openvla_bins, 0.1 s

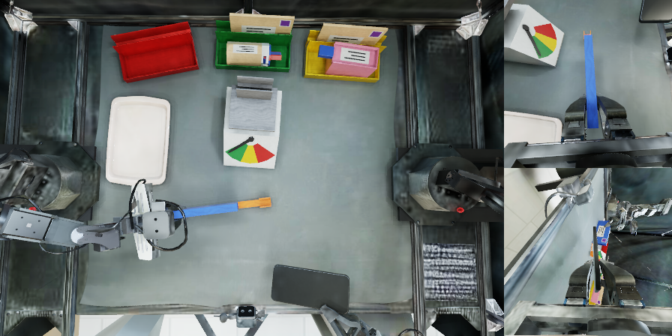R 159 302 586, -80 -49 35, -27 -24 -93, 9. L -161 105 635, 63 -1 78, 11 99 -7, 17. Camera 705, 2 -7 -100

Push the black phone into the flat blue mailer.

128 122 125 118 137 128 0 128 128 128 128 128 128 0
